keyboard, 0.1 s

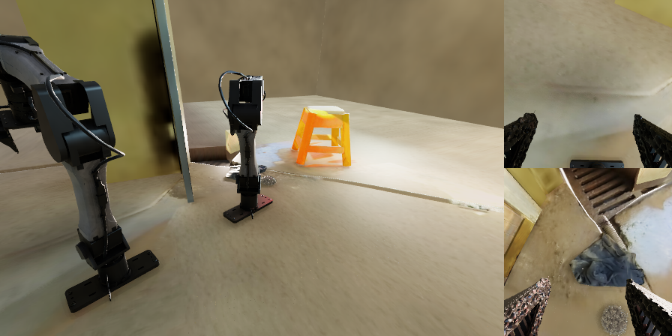R -56 277 1040, -37 82 43, 78 3 62, 76. L -562 197 606, -32 89 32, 72 0 70, 94. Camera 509, 0 40 92, 100 0 0

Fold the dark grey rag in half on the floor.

R> d14 f15 w8 i1 j1 x8
